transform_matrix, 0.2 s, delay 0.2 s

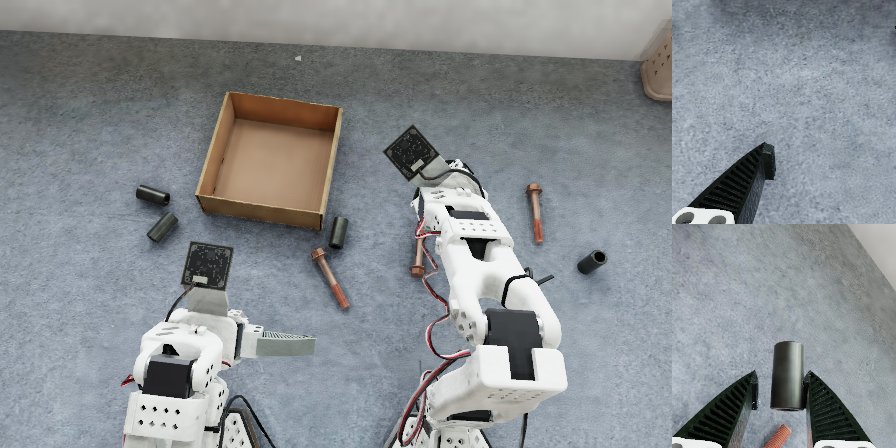R 289 -128 56, 72 -2 -70, 48 -71 51, 17. L 120 98 35, 50 -4 -86, -11 -99 -1, 114. Camera -6 -1 562, 41 -1 -91, 3 -100 2
right matrix: 0.506 0.478 0.718 0.289 0.702 -0.712 -0.020 -0.128 0.502 0.514 -0.696 0.056; gripper: 0.017
left matrix: 0.859 -0.106 0.502 0.120 -0.096 -0.994 -0.045 0.098 0.504 -0.010 -0.864 0.035; gripper: 0.114

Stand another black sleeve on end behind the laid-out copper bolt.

right matrix: 0.209 0.686 0.697 0.265 0.978 -0.143 -0.153 -0.176 -0.006 0.713 -0.701 0.064; gripper: 0.000
